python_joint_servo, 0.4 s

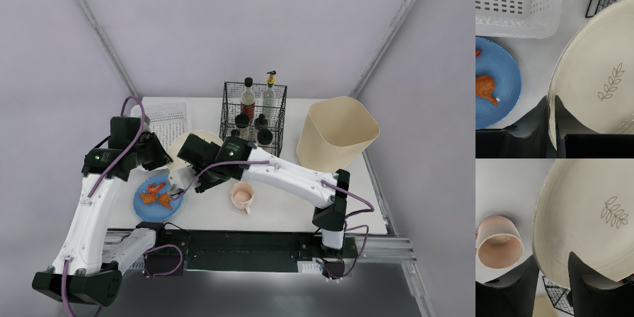R joints 71 112 119 -69 5 -49, 182 104 231, 24 41 -88, 82 40 41, 29. L joints -4 55 65 -59 7 -27, 231 252 236, 63 -16 -76, 22 -90 37, 4. Camera -123 10 837, 51 2 -86, 2 -100 -1
right.servo_j([1.242, 1.961, 2.075, -1.207, 0.082, -0.863])
right.gripper.move(0.029)
left.servo_j([-0.071, 0.967, 1.130, -1.030, 0.128, -0.474])
left.gripper.move(0.004)

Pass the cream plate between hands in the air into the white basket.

right.servo_j([1.264, 2.004, 2.270, -1.334, 0.067, -0.837])
right.gripper.move(0.028)
left.servo_j([-0.068, 0.965, 1.130, -0.999, 0.141, -0.525])
left.gripper.move(0.000)
